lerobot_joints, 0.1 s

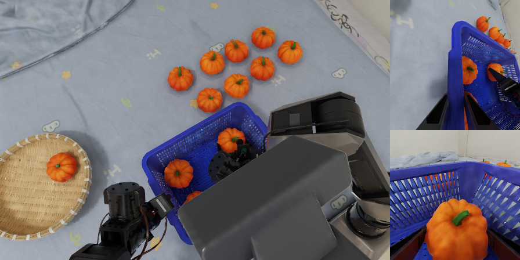R joints 47 120 -34 -40 -58 51, 311 -172 37, 69 -31 -66, -42 -91 -2, 74. L joints -38 101 -41 -17 -6 -37, 277 73 89, 24 -53 -81, -3 -84 54, 17. Camera 176 46 747, 31 -20 -93, -54 -84 0
{"right_j1.pos": 46.7, "right_j2.pos": 120.4, "right_j3.pos": -33.8, "right_j4.pos": -40.5, "right_j5.pos": -58.0, "right_j6.pos": 51.4, "right_grip.pos": 79, "left_j1.pos": -38.4, "left_j2.pos": 101.4, "left_j3.pos": -40.7, "left_j4.pos": -16.9, "left_j5.pos": -5.8, "left_j6.pos": -36.8, "left_grip.pos": 18}

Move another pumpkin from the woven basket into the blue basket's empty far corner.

{"right_j1.pos": 46.4, "right_j2.pos": 120.6, "right_j3.pos": -33.1, "right_j4.pos": -41.3, "right_j5.pos": -57.6, "right_j6.pos": 50.5, "right_grip.pos": 95, "left_j1.pos": -38.4, "left_j2.pos": 101.4, "left_j3.pos": -40.7, "left_j4.pos": -16.9, "left_j5.pos": -5.8, "left_j6.pos": -36.8, "left_grip.pos": 0}
